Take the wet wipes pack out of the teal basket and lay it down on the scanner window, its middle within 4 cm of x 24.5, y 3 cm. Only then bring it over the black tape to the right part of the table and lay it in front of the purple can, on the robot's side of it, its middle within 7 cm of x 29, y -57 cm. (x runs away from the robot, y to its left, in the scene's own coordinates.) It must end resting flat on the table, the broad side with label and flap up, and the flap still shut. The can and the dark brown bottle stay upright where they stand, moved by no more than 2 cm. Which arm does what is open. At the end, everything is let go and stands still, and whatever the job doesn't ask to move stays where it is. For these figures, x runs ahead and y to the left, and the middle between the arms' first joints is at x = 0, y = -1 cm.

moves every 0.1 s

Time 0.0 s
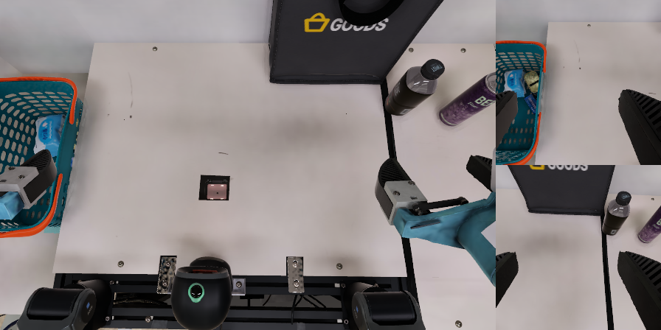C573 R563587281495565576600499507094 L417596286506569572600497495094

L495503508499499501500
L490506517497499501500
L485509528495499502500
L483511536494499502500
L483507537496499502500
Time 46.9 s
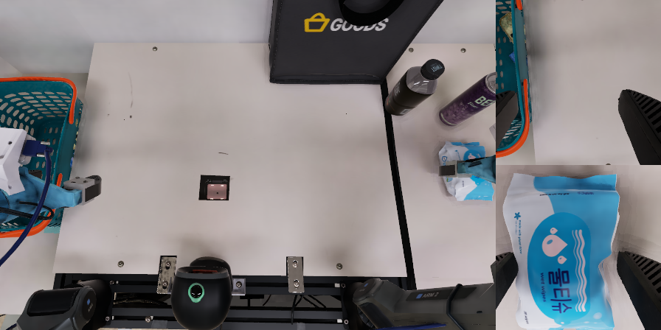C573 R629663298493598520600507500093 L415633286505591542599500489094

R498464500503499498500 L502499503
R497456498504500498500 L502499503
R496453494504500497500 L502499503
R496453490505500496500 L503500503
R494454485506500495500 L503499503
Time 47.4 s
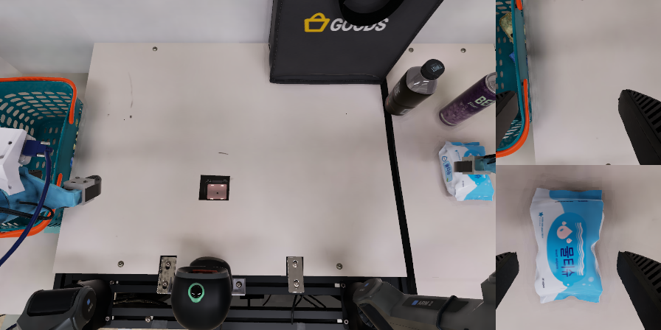C573 R629648297497597525600503501093 L415633286505591542599500489094

R492454482508500493500 L502499503
R490461482507500493500 L502500503
R489470483506499495500 L502499503
R492482489504499497500 L502499503
R493491494 L502499503
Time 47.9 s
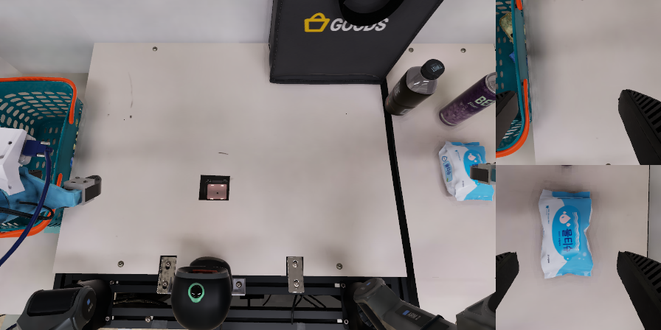C573 R628635292506594533600494500093 L415633286505591542599500489094

R494495497 L502499503
R495496498 L502499503
R496496498 L502500503
R496496498 L502500503
R496496498 L502499503
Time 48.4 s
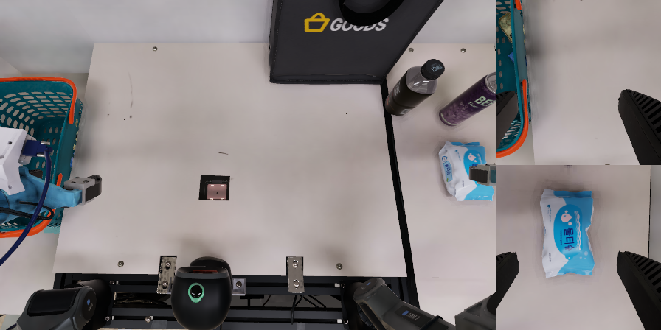C573 R627635291506594533600494501093 L415633286506591542599499488094

R496495498 L502499503
R496495498 L501500503
R497496499 L501500503
R497498499 L501499503
R497498499 L501499503
R497498499 L501500503
R497498499 L502500503
R497498499 L502499503
R497498499 L501500503
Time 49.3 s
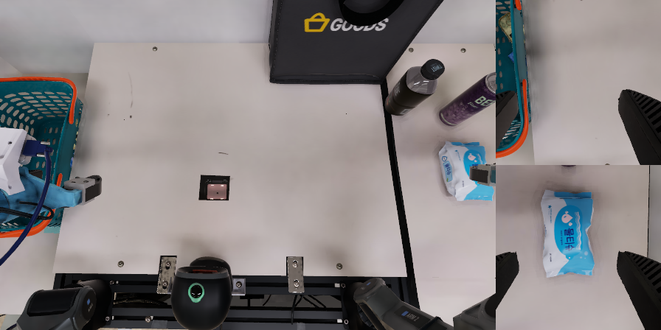C573 R627634291506594534600493501093 L415633286506591542599499488094

R497498499 L501500503
R498499499 L501499503
L501499503
L501499503
L502500503
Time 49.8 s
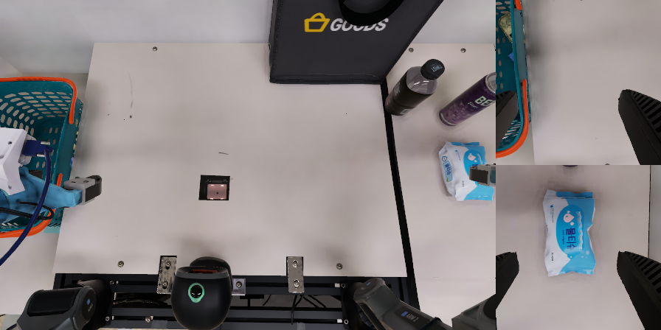C573 R626634291506594534600494501093 L415633286506591542599499488094

L502500503
L501499503
L501500503
L501500503
L502500503
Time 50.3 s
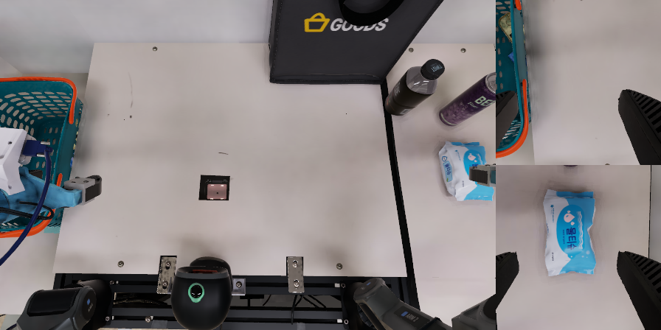C573 R626634291506594534600494501093 L415633286506591542599499488094

L501499503
L501499503
L501500503
L502500503
L502500503
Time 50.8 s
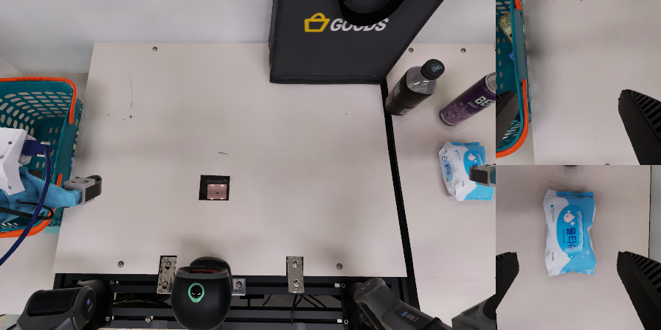C573 R626634291506594534600494501093 L415633286506591542599499488094

L501499503
L501500503
L501500503
L501499503
done
